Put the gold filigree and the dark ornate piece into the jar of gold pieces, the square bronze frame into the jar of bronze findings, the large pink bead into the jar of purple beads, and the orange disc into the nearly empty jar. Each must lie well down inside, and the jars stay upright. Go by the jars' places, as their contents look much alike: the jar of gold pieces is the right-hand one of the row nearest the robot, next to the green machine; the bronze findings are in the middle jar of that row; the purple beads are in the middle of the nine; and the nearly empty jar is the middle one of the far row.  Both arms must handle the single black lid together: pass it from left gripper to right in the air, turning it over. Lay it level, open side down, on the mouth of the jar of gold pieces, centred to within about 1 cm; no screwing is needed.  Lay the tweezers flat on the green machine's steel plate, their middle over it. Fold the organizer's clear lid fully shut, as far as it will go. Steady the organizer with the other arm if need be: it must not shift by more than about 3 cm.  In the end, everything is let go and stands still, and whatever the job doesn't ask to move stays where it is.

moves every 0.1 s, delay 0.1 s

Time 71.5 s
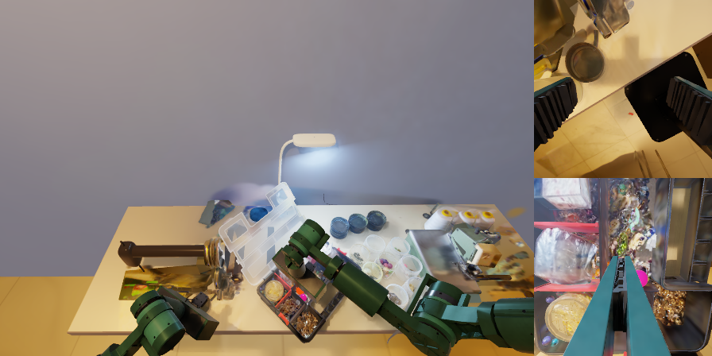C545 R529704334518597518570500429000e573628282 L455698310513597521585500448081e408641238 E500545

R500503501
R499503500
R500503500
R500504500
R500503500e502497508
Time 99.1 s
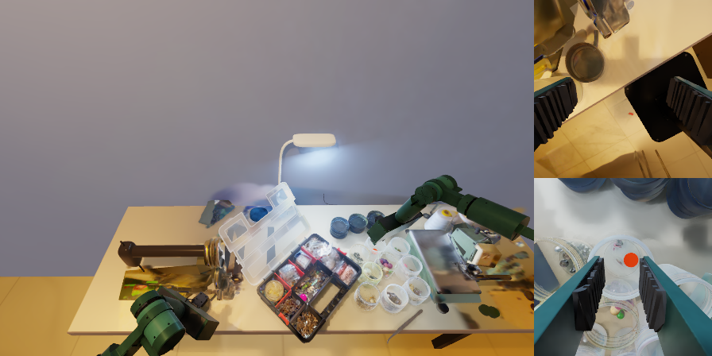C545 R600702374492598516591500542032e646604309 L455698310513597521585500448081e408641238 E500545

R500487500505499502500
R500488499506499503500
R500493499503500502500
hold
hold
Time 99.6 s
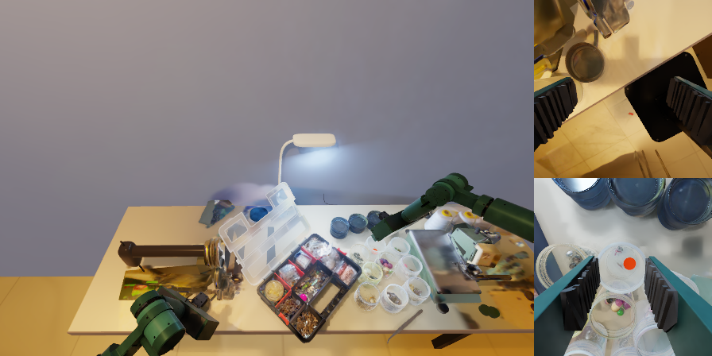C545 R600696375489597524591500542038e652602307 L455698310513597521585500448081e408641238 E500545

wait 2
R490503495e495502502
R464509482498497500500e484506506
R433514464496492501500e468511511
R410514450496489501500e456512514
R401509440497487500500e447510516
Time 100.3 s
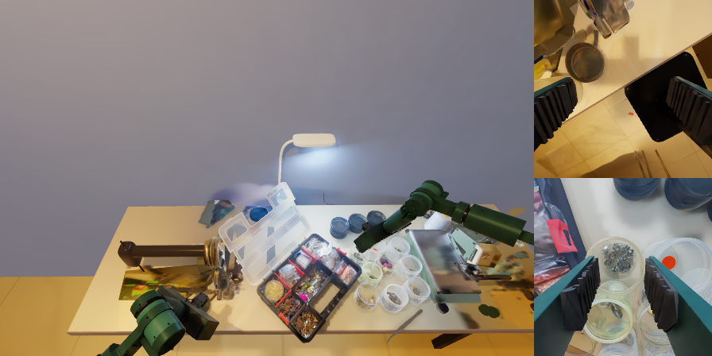C545 R580701363487597519588502548038e643605310 L455698310513597521585500448081e408641238 E500545

R403502437500486500500e442506516
R413496439503485500500e443502513
R429493446504486500500e449499510
R448492459504489501500e460497507
R470494476503493501500e476497504
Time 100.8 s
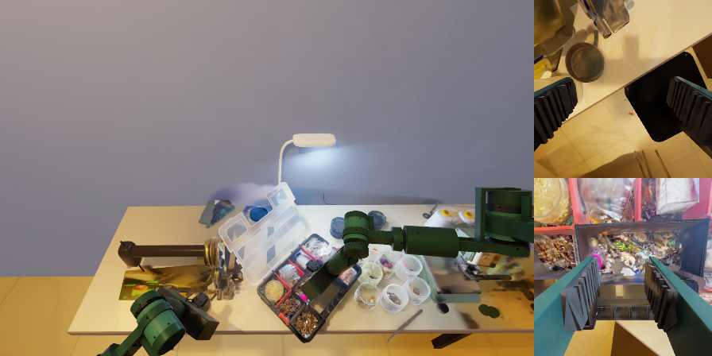C545 R534701332482597517574501568038e616607317 L455698310513597521585500448081e408641238 E500545

R489497491e491499501
R498499498
hold
hold
hold
R500503501500500500462
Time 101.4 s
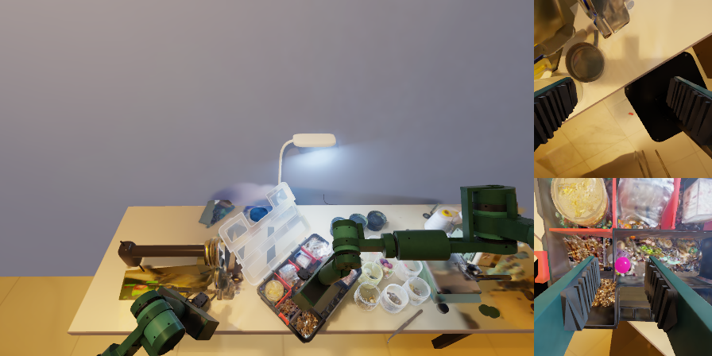C545 R529700328481597518571500571038e610606317 L455698310513597521585500448081e408641238 E500545

R500504501500500500462
R500504501500501500472
R500504501500500500483
R500504501500500500495
R500504501
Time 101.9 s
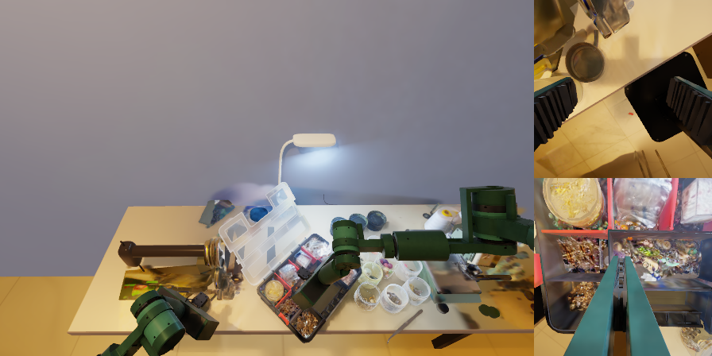C545 R530701330482596519571500570000e610607317 L455698310513597521585500448081e408641238 E500545

R500503500
R500503499
R500503500
R500504500
R500504500
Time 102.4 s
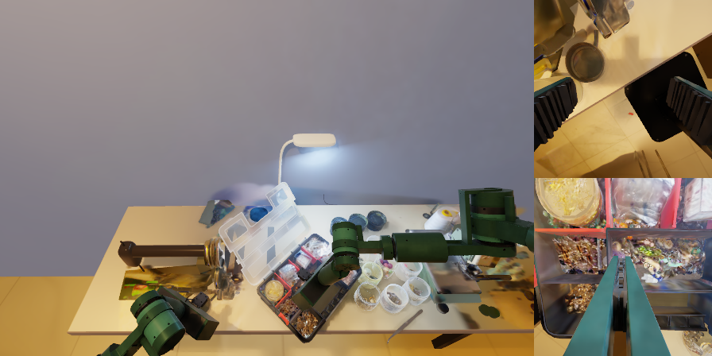C545 R530703330482596519571500570000e610608317 L455698310513597521585500448081e408641238 E500545

R500504500
R500503500
R500503500
R500503500
hold
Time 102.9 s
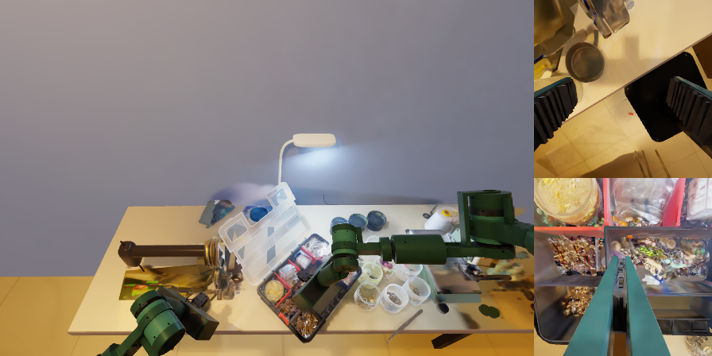C545 R530705330482596519571500570000e610608316 L455698310513597521585500448081e408641238 E500545

hold
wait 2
R499505499
R499509499
R500508499
R500506500
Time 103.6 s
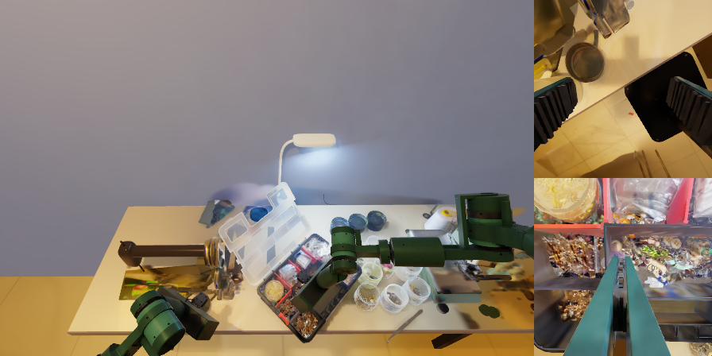C545 R529707329482596519571500570000e609609315 L455698310513597521585500448081e408641238 E500545

R502503503
R504501505
R504500506
R505500507
R505500507
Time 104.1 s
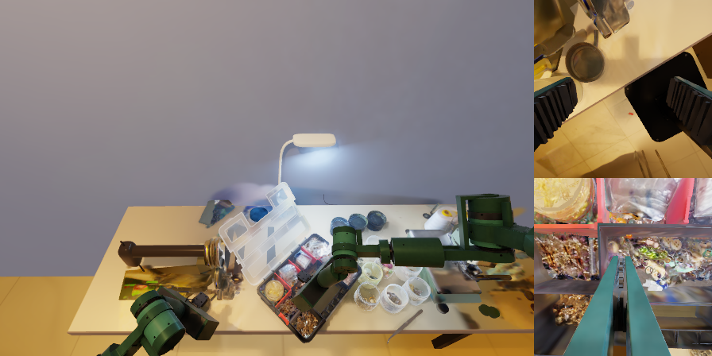C545 R530708331481596518571501570000e610610315 L455698310513597521585500448081e408641238 E500545

R505500507
R505500506
R505499506
R503500504
hold
